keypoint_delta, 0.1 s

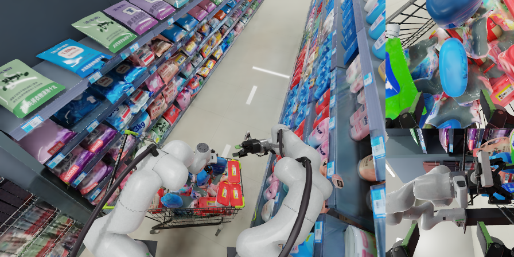R 274 1012 634, -98 0 -21, 0 100 0, 88. L 96 1239 623, 7 99 11, 74 2 -68, 87. Camera 2151, 1 78 63, 100 -2 0

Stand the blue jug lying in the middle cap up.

R500500500500500500500500500 L506514504509497495500503498
